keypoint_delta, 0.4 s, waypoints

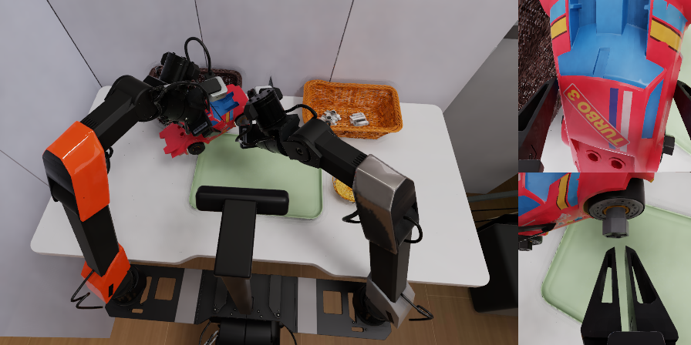R -18 598 452, -39 67 63, 92 23 32, 7. L -123 598 499, 35 80 49, 48 30 -83, 90. Camera 799, 0 87 49, 100 -1 0

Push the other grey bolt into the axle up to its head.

R495499509505501502497499499 L500500500481488533519512467
